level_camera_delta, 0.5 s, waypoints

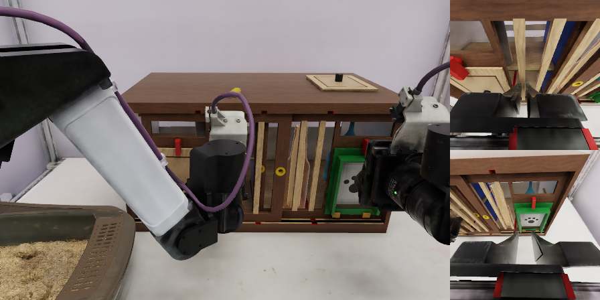R 245 248 452, 1 9 100, 100 0 -1, 31. L -4 285 538, 0 1 100, 100 2 0, 11. Camera 425, 0 40 92, 100 0 0

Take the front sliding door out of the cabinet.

R500500500500500500499 L501494500502500498489
